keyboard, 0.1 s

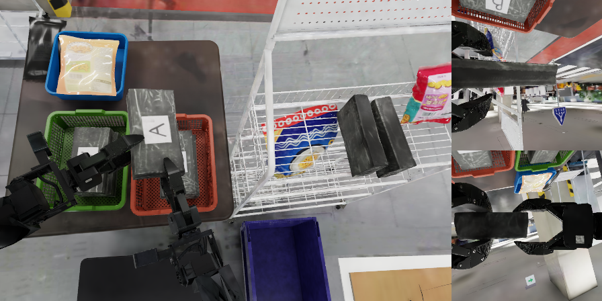R -85 685 197, -36 -4 93, 25 -97 5, 48. L -140 672 244, 79 23 57, 24 -97 5, 72. Camera 867, 8 94 33, 100 -9 0

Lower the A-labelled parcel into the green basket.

R> x45 L> x42
